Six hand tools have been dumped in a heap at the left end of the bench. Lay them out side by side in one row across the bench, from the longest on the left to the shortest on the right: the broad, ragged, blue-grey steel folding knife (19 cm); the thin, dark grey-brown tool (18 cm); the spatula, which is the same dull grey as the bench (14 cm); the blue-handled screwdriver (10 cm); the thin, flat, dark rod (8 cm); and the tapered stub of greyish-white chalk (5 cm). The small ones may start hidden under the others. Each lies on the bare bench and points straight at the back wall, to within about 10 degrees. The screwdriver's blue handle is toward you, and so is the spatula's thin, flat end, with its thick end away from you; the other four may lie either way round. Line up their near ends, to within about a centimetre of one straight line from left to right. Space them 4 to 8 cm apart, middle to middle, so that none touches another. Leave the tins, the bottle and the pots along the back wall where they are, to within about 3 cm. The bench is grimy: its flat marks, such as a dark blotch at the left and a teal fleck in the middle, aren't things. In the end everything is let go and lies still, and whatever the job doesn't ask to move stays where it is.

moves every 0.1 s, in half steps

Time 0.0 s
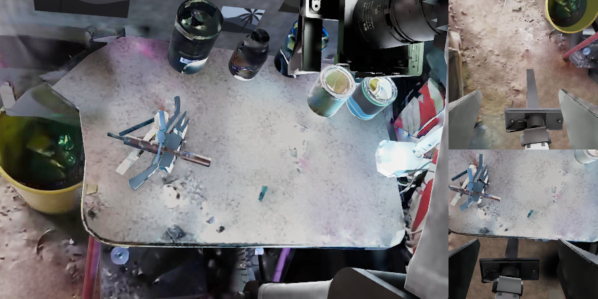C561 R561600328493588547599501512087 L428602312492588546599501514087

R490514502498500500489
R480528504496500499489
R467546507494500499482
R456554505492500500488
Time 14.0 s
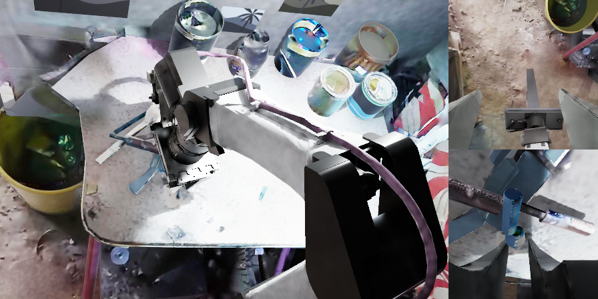C561 R533676314495599510594501534016 L428602312492588546599501514087

R500502500500500500478
R500500500500500500491
hold
hold
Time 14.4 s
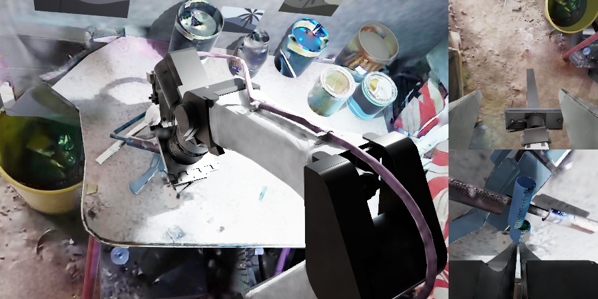C561 R533676314495599510594501534003 L428602312492588546599501514087

hold
R500492500
R500484500
R500458502
R499430504
R494410522509506504498
R491402537515512505498
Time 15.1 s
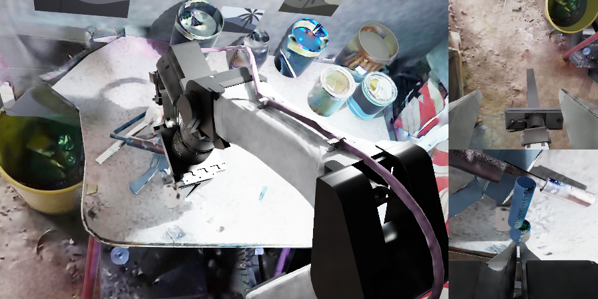C561 R534670311498600504594501534003 L428602312492588546599501514087

R501424535515526503498
R511444530510538500498
R522458526507550496498
R527462529507556494498
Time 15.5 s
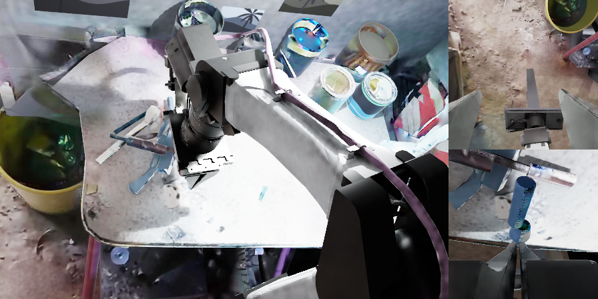C561 R536664312500600503598500520003 L428602312492588546599501514087

R529468529507558494498
R530472526507560492498
R534476523507560492498
R536480523505560493498
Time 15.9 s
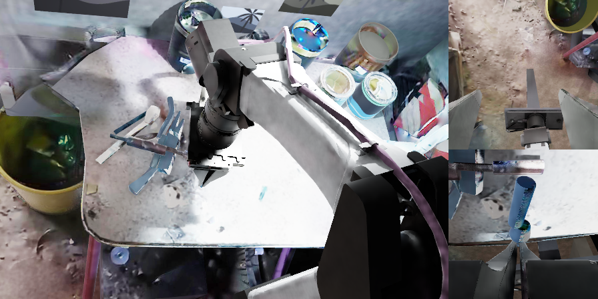C561 R540662312504600501600496494003 L428602312492588546599501514087

R538482523505560493498
R538484523504560491498
R539484520504560491498
R539486520504560491498
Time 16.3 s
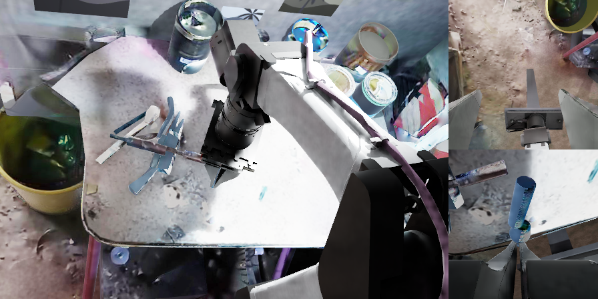C561 R545662312507600497594493468003 L428602312492588546599501514087

R541486520504560491498
R541486520502558491498
R543488517502558491498
R543488519502558491498
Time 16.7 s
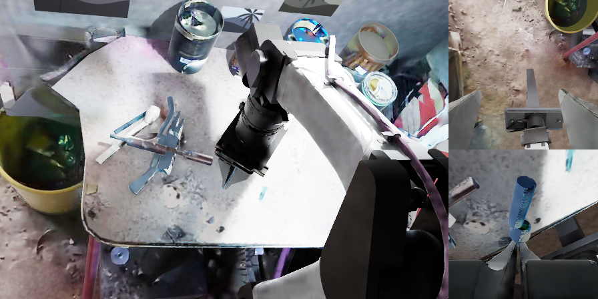C561 R551662312508599492582489444003 L428602312492588546599501514087

R543488517502558491498
R543488517502558491498
R543486517502558491498
R543486517500558492498
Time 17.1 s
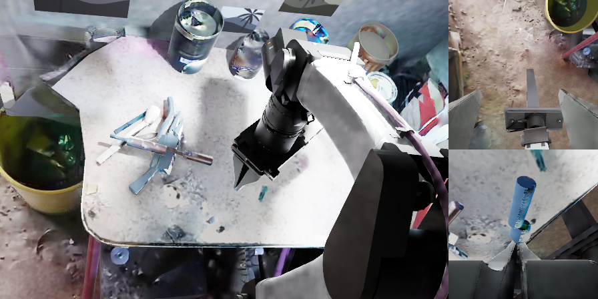C561 R557662312507599487564485425003 L428602312492588546599501514087

R545488517500558492498
R545490517501558494498
R545488517501558494498
R543488517499556496498
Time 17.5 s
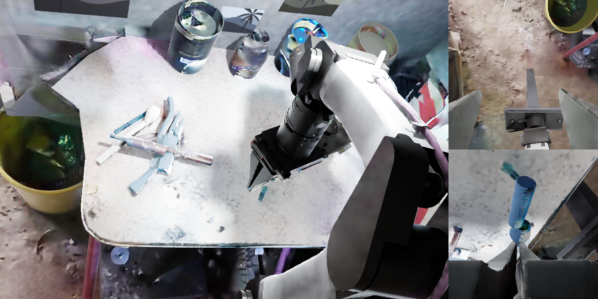C561 R563662312505598481542481411003 L428602312492588546599501514087

R539488520500556498498
R538488523498556500498
R538488525498556502498
R536490527499556504498
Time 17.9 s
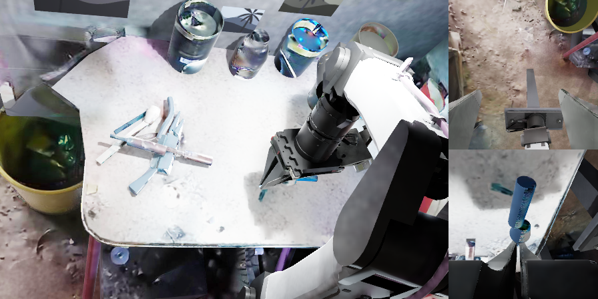C561 R568663313498597477517478404003 L428602312492588546599501514087

R536490527499556506498
R536488527500556508498
R536488527500554508498
R536488527500554508498
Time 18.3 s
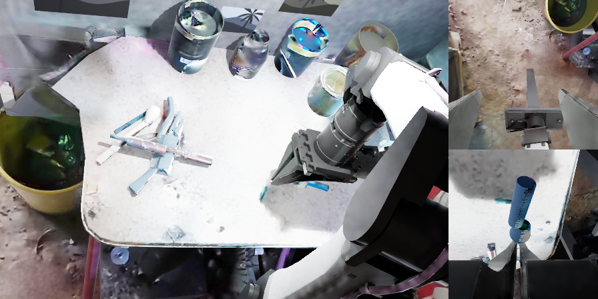C561 R573663315487596476494475403003 L428602312492588546599501514087

R536490527500554508498
R538490527500556508498
R538490527502556510498
R538488525502556510498
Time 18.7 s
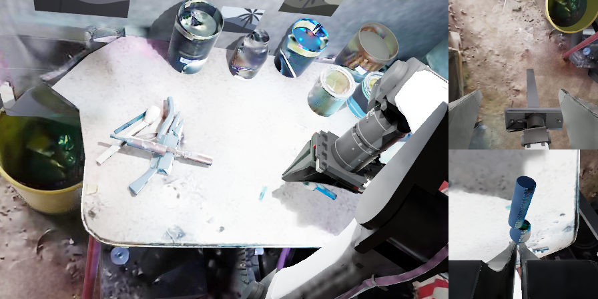C561 R578663317475595480471473408003 L428602312492588546599501514087

R538488527502554510498
R538488527502554510498
R538490527503554512498
R540488526504554511498
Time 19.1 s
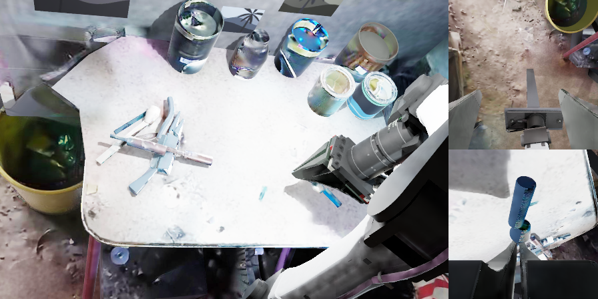C561 R583664318465593487451470418003 L428602312492588546599501514087

R541488528504554511498
R543488530506556509498
R543490530506556509498
R542492526506556509498
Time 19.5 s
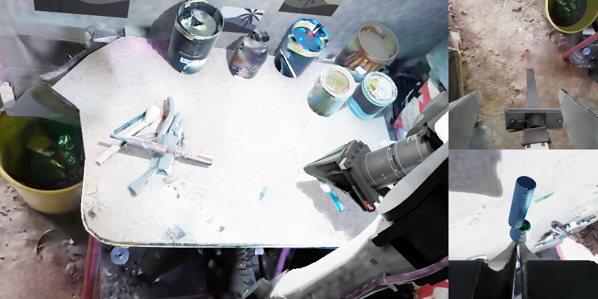C561 R588663321458591499433469432003 L428602312492588546599501514087

R537496521504556509498
R532500514502556510498
R524502507501556512498
R524498505503556512498
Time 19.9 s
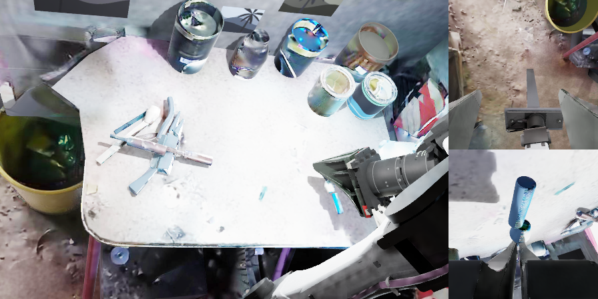C561 R593666323456589512420467450003 L428602312492588546599501514087

R524496507504554509498
R526494507506554507498
R522500508505542505498
R517506504503532505498
